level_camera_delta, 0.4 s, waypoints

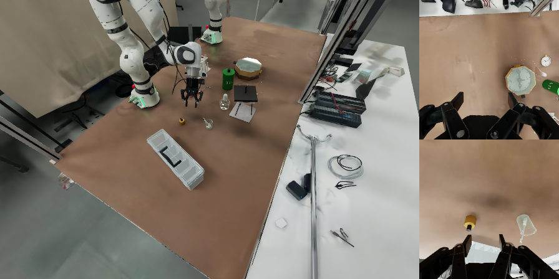R -130 746 781, -10 80 -59, 98 0 -18, 58. L 504 413 1459, 0 100 -6, -55 -5 -84, 88. Camera 857, -1 82 57, 100 2 0

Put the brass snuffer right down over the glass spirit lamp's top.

R440525463530548488499
